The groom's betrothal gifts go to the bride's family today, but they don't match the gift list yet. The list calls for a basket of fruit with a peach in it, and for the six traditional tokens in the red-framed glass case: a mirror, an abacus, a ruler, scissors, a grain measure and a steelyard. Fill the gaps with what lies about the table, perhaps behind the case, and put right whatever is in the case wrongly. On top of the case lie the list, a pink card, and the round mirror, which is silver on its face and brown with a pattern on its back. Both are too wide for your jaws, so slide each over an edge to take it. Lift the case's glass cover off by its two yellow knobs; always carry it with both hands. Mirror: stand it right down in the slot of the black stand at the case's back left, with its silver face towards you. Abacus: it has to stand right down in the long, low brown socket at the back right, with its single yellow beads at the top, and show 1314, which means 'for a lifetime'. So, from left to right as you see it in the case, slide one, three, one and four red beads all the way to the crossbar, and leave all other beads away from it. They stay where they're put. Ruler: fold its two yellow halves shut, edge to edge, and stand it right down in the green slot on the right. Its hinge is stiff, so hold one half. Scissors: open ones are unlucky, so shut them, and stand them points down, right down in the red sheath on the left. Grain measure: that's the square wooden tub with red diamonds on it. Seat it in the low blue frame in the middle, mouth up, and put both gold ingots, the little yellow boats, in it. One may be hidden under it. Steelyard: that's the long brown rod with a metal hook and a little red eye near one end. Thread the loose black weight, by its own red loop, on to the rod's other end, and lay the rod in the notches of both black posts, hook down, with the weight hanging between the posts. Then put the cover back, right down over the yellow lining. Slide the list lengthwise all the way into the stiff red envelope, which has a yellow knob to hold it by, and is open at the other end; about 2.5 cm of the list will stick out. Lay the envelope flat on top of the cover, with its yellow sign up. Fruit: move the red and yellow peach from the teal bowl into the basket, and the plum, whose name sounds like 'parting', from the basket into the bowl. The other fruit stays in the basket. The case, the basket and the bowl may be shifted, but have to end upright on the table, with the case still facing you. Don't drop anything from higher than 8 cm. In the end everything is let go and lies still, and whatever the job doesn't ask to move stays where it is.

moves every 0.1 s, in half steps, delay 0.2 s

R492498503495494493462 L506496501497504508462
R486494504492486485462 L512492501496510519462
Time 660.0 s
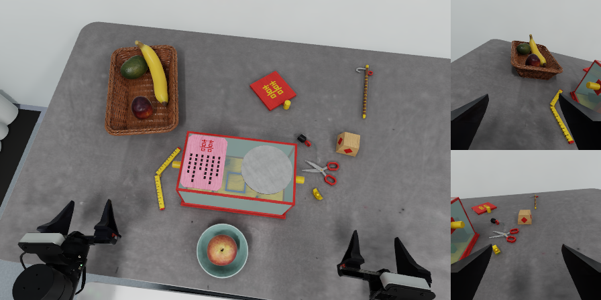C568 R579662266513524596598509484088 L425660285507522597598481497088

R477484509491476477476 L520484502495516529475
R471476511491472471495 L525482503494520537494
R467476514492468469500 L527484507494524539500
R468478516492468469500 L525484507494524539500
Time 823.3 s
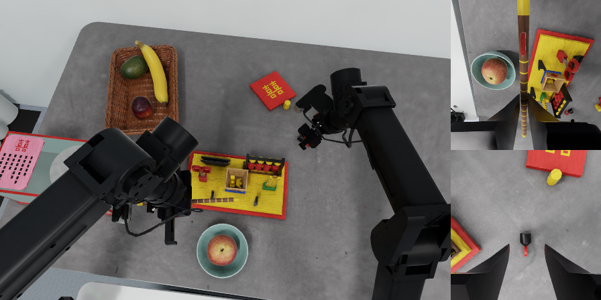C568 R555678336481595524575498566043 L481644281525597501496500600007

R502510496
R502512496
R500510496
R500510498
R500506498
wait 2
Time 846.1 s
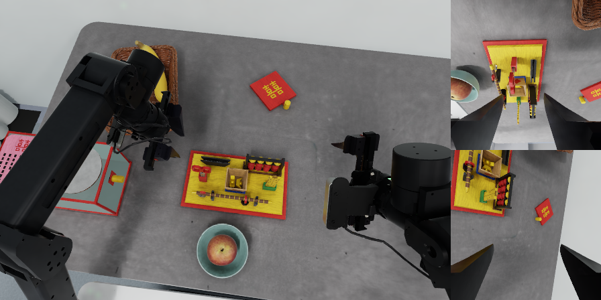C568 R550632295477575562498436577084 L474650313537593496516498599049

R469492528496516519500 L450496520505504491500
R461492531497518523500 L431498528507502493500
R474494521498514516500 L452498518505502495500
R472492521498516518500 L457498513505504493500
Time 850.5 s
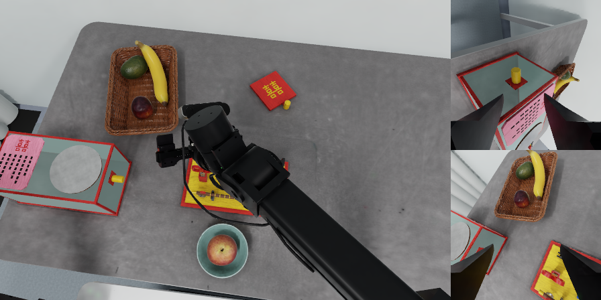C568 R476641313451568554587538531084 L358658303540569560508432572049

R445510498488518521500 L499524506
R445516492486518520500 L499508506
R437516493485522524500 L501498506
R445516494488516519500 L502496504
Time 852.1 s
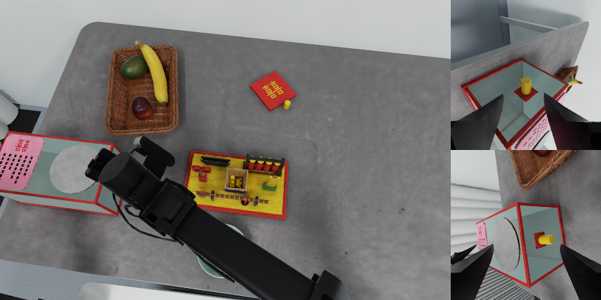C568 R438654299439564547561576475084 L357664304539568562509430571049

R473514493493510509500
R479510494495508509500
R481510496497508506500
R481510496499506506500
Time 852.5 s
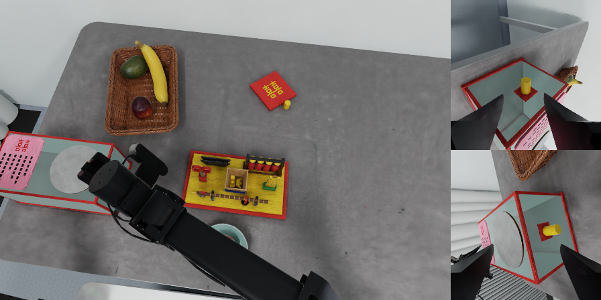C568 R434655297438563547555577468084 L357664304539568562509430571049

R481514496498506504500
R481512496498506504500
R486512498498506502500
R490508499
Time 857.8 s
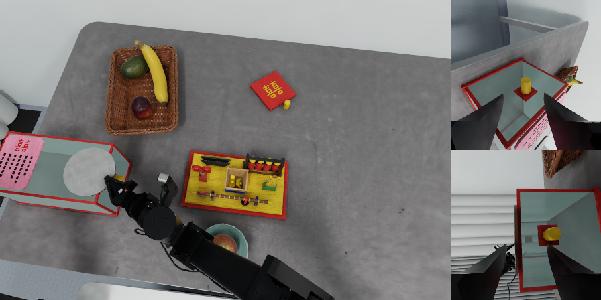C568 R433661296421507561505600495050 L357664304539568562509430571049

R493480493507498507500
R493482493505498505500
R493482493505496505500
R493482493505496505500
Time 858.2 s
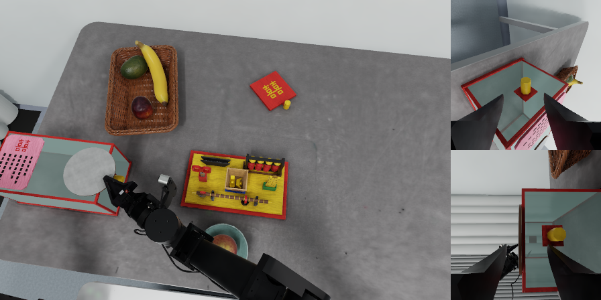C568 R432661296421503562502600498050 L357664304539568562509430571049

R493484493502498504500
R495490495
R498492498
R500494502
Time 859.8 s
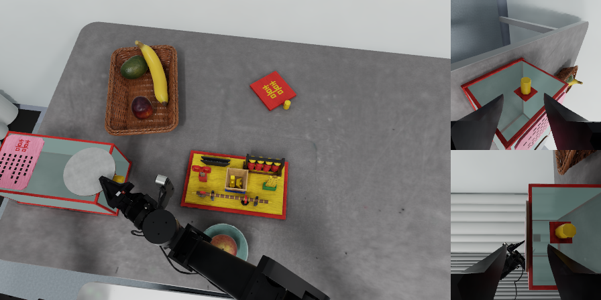C568 R431658296421501561500600499050 L357664304539568562509430571049

R500500500500500500483
hold
hold
hold
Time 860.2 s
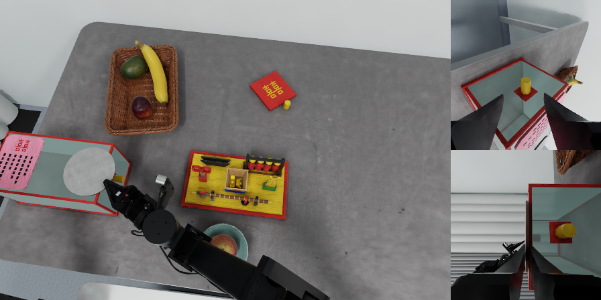C568 R431658296421501561500600499004 L357664304539568562509430571049

R508480497
R513460494502500498497
R515450506509498489497
R512444519516498480497
R514454533521498469497
R512458537522496465497
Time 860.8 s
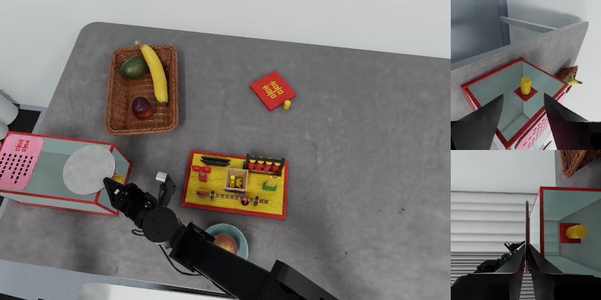C568 R433653296420504560506600501004 L357664304539568562509430571049

R514460537524494463497
R516460536524492461497
R518458536524490461497
R520458536524490461497
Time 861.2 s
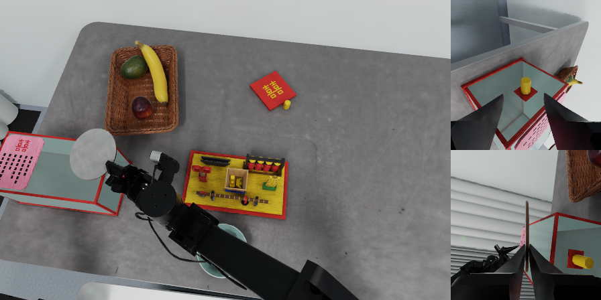C568 R436646303421515560528595513004 L357664304539568562509430571049

R524462533522488463497
R526466531522488461497
R528468531522486461497
R530466531522484463497
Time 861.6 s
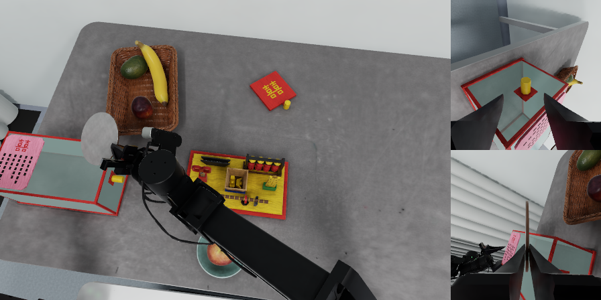C568 R440640310423527557549583526004 L357664304539568562509430571049

R533470528520482463497
R535478528520480463497
R537490524518478462497
R541498521518478462497
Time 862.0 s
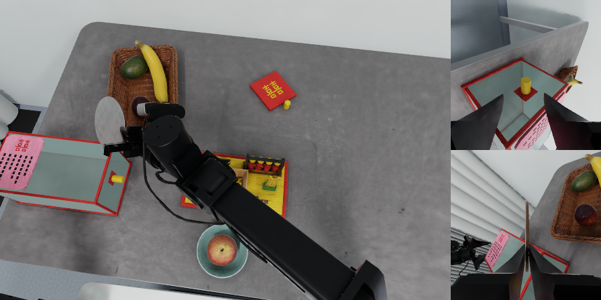C568 R447633317425538554563567540004 L357664304539568562509430571049

R544502519516476462497
R544500519516474464497
R548508515514472466497
R550512510514470466497
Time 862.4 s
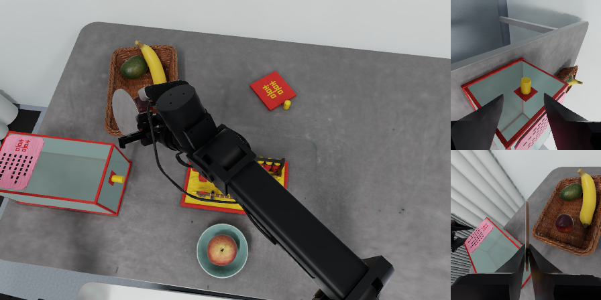C568 R455631321429551548570546555004 L357664304539568562509430571049

R551518506512468468497
R555520504513466470497
R556526500513464472497
R558530497511462473497
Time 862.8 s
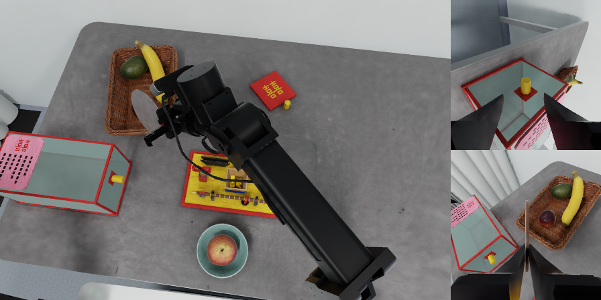C568 R465632324432561541567529568004 L357664304539568562509430570049

R560534493511460477497
R563538487510458479497
R537524490507472487497
R533514486507472493497
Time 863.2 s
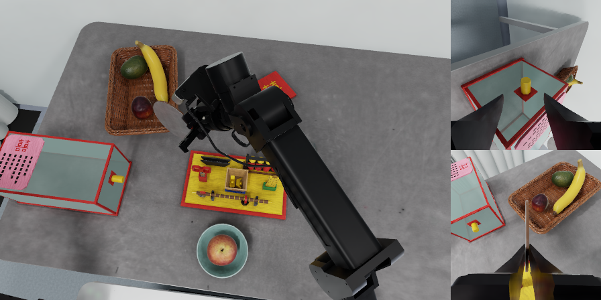C568 R479639324437572529553512584004 L357664304539568562509430570049

R540520479507466493497
R537516486507472495497
R541522485507472495497
R535520476506468497497
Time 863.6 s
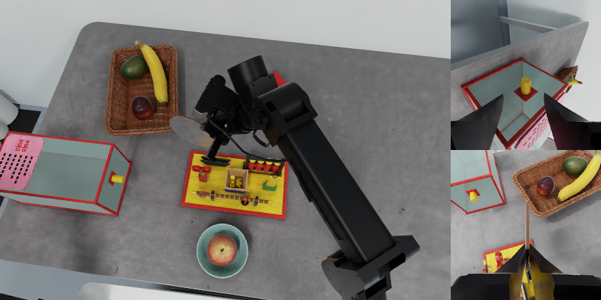C568 R488645321438576521538506592004 L357664304539568562509430570049

R534518478506470499497
R528516483504476502497
R518514482504480504497
R512512484502482504497
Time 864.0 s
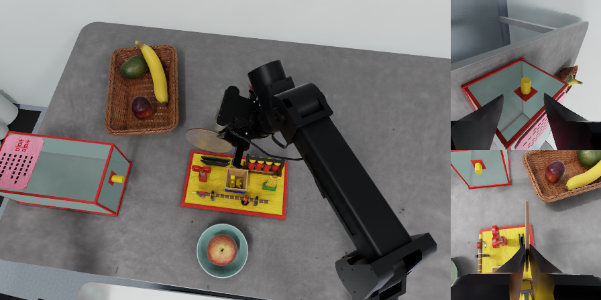C568 R495650319439578514525502597004 L357664304539568562509430570049

R507504489503486506497
R499504492501492506497
R495508493499496506497
R492506497501498506497
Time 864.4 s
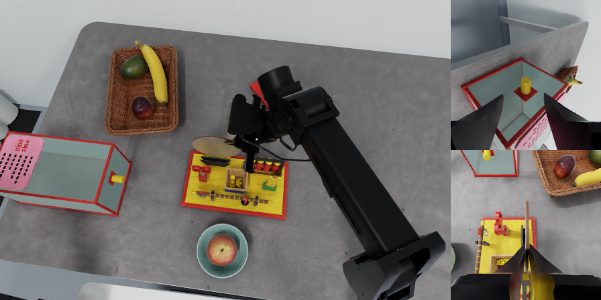C568 R500654316439579509515500599004 L357664304539568562509430570049

R492506497501496506497
R492506497501496506497
R492504497501498506497
R494498497
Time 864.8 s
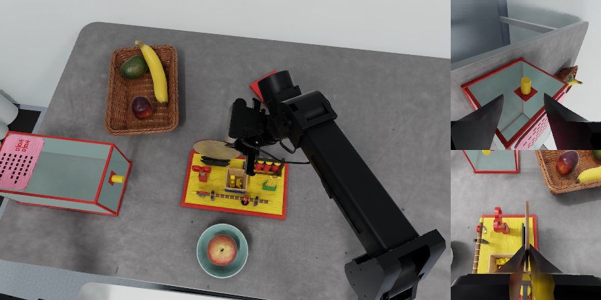C568 R500657316439579509515500599004 L357664304539568562509430570049

R492492497
R492490497
R494492497
R493492495
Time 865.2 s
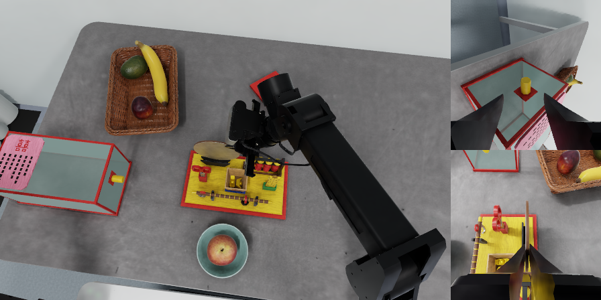C568 R500658316439579509514499599004 L357664304539568562509430570049

R494492497
R494494497
R496496498
R498496500
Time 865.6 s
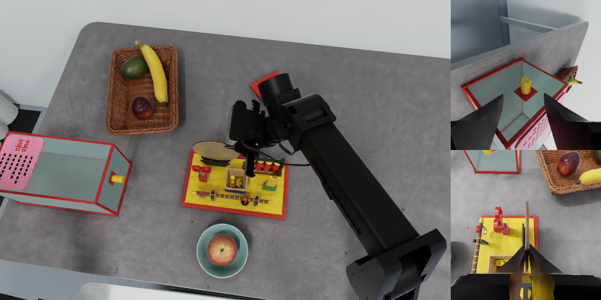C568 R499657316438578509514500599004 L357664304539568562509430570049

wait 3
R498502500
hold
R498510500
R498516500
R498522500
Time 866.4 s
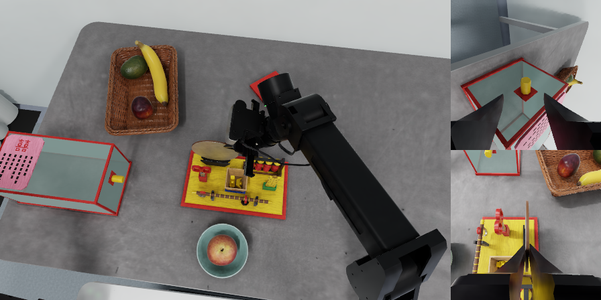C568 R499657316437577509514500599004 L357664304539568562509430570049

R498522500
R498514500
R500512500
R500514500
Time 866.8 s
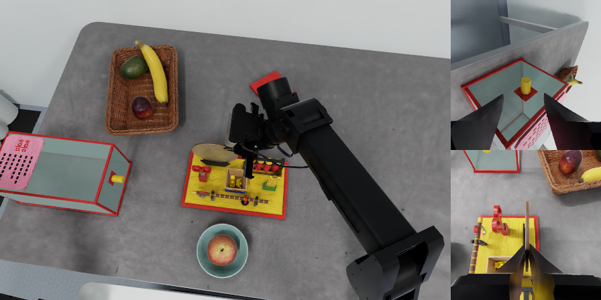C568 R499660316437577509514500599004 L357664304539568562509430570049

R500514500
R498514500
R498516500
R500514500
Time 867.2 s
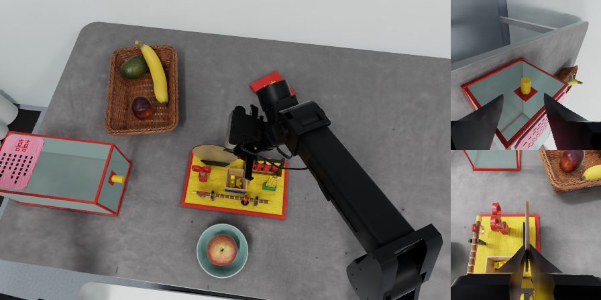C568 R499662316437577508514500599004 L357664304539568562509430570049

R500510500
R500504500
R500504500
R500504500
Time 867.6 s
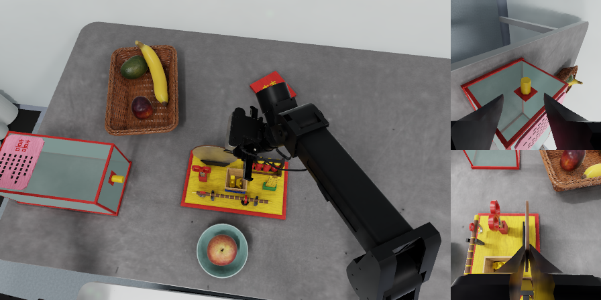C568 R499664316437577509514500599004 L357664304539568562509430570049

R500504500
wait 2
R500502500500498498514
R500502500502498498514
R500504500500498498511
R502508498
R502508498
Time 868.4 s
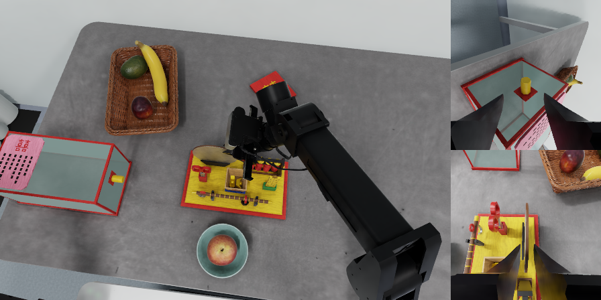C568 R499663316436577509513499599016 L357664304539568562509430570049

R502506498
R502504500
R514484498
R528464497502500498500
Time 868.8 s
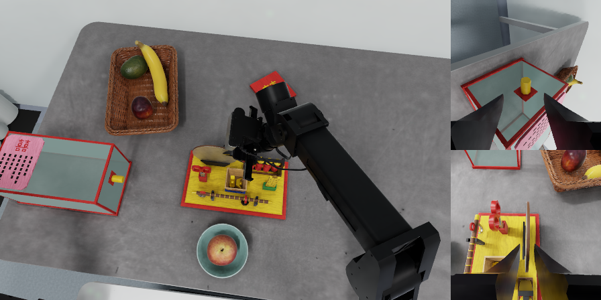C568 R499664316437577508513500599016 L357664304539568562509430570049

R512454499509498495534
R492450503519496494534
R456466501525494491520
R434478502527492491500
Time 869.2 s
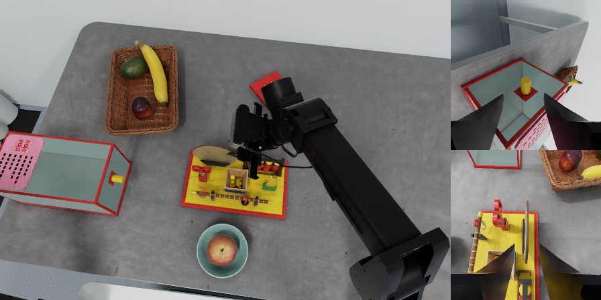C568 R501660316438578509513499599030 L357664304539568562509430570049

R432482506527494491500
R432486506528498495500
R432494504528500495500
R428494500528500495500
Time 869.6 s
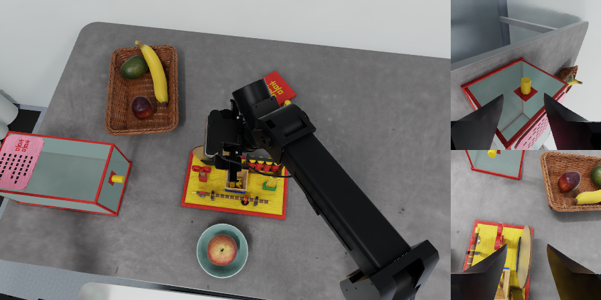C568 R490655315442579517505482598049 L357664304539568562509430570049

R427492494528500499500
R429500492526500501500
R431500492526502501500
R428496488529502505500
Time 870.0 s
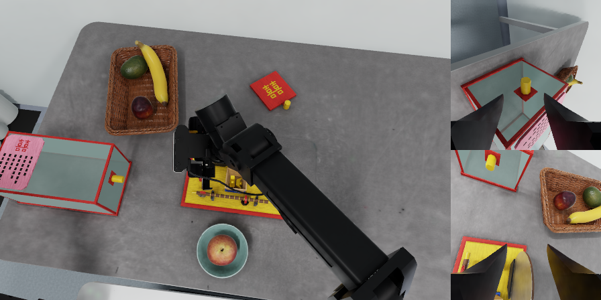C568 R475656313444577530501464593049 L357664304539568562509430570049

R431504482527502507500
R431506480527502507500
R433502478527504511500
R436502473526506513500
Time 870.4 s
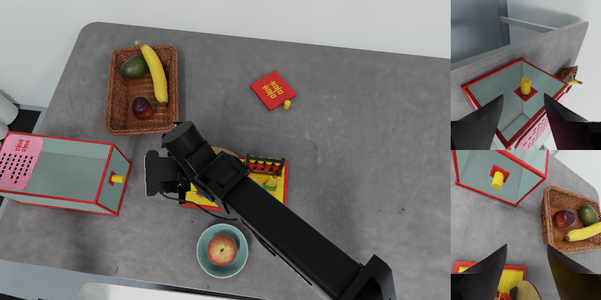C568 R462659308444572541499450587049 L357664304539568562509430570049

R442506472523506511500
R462494488515504510500
R469496490513504511500
R475508489511506509500
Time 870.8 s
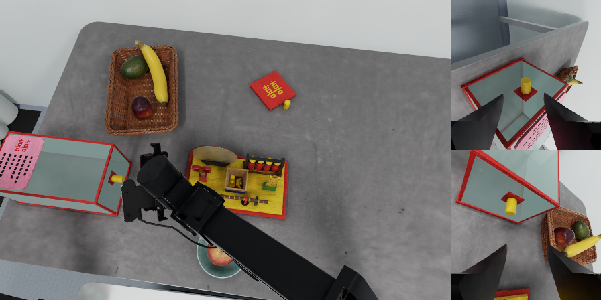C568 R450662302441563550501439579049 L357664304539568562509430570049

R472512481511506509500
R474506483509504509500
R483500492507504509500
R488500497507504507500
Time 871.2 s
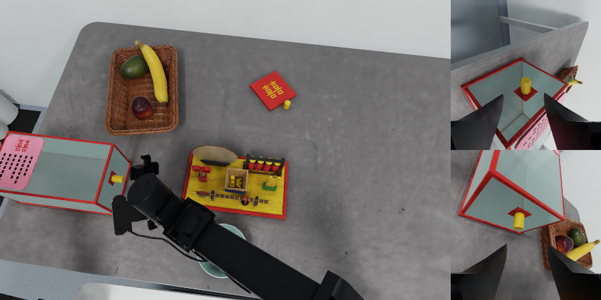C568 R445663298439558554504434575049 L357664304539568562509430570049

R489502495505504505500
R489504493505504505500
R489502493503504506500
R489502493503504506500
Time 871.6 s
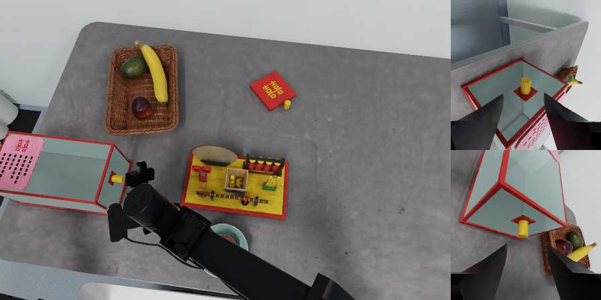C568 R442664296438554557506431572049 L357664304539568562509430570049

R491502495503504506500
R496500500503504506500
R500498504
R501496506
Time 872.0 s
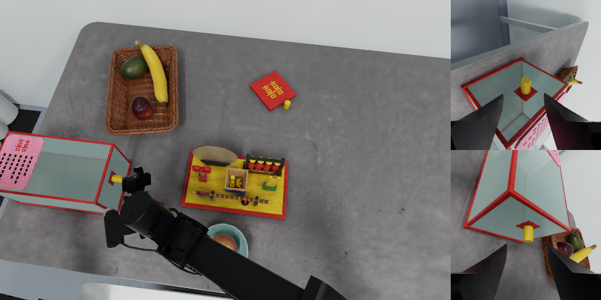C568 R440665294437552558507430571049 L357664304539568562509430570049

R500496504
R500496504
R500498504
hold
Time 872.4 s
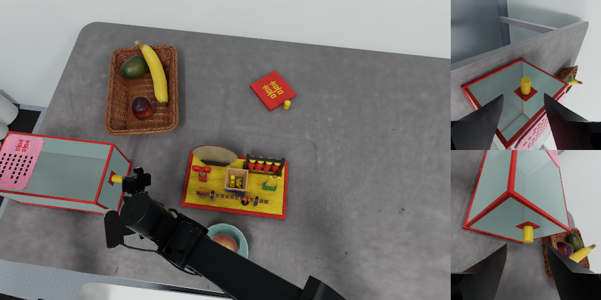C568 R440665294437551558508430571049 L357664304539568562509430570049

hold
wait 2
R487512514 L510514515
R473524527 L520528530
R469526532 L522534536502502500500
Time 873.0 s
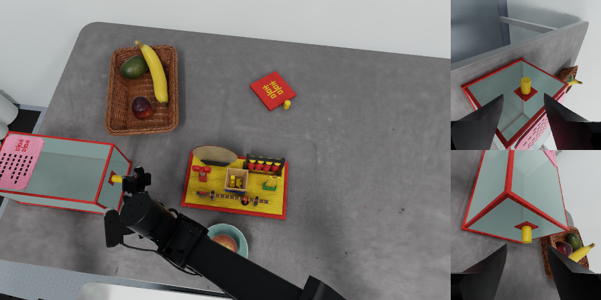C568 R440665295437550559510430570049 L357664304539568562509430570049

R473520529 L516530532
R476514523 L509524525
R480514518 L511524523
R489510511 L506516515
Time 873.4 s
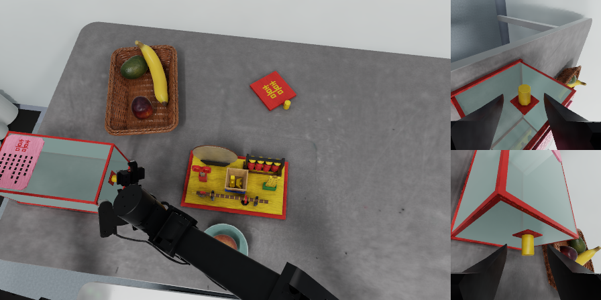C568 R434670300437550560510430570049 L361669310539568562511429570049

R496504504 L501510508
R500498502500498498460 L498504502500498498460
R498498502500498498460 L500504500500500498460
R500498502502498498464 L500504502500500498464
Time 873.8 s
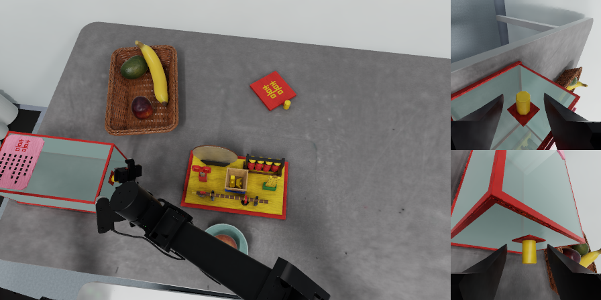C568 R433672302438551560510430570043 L362671312539567563510429570043

R500498500500498500484 L500502500500500500483
R500500500500498500485 L500502500500500500484
R500500500500498500485 L500502502500500500484
R500500500500498500485 L500502502500500500484
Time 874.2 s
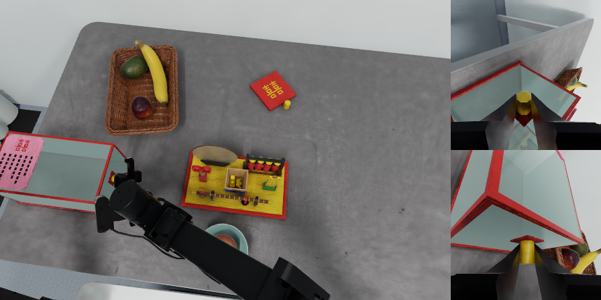C568 R433671302438551560510430570016 L362671312540567562510429570016

R500484500 L500486500
R500468500 L500470500
R500436498 L502436500
R502406500 L502406502
R502380502 L504378504506500499490
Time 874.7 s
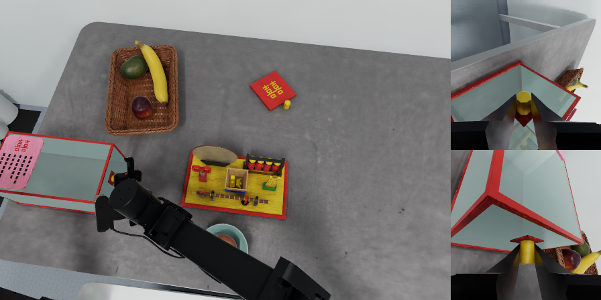C568 R432670302437552558509431572016 L362670311540569561509431572016

R504372500 L504370504506500499490
R504372498 L506370501506500499490
R505372495 L506372499
R522392495 L524392497
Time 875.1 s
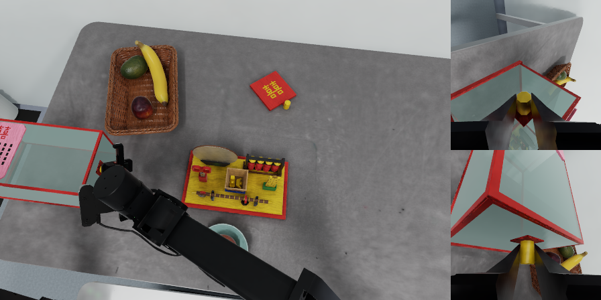C568 R432652303437552558510431572016 L362652312540569560510431572016

R540416493 L540416497
R560450497 L561450501
R574470499 L575468501
R566482500 L567480502506500499490
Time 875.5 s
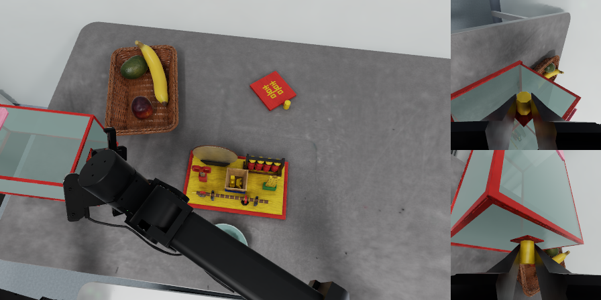C568 R436636302437552558510431572016 L366636311540569560510431572016

R565482503506500499490 L565480505508500501490
R571482502508500499490 L571480504508500501490
R565480503508500499490 L565478505508500501490
R565480503508500499490 L565476507510500501490
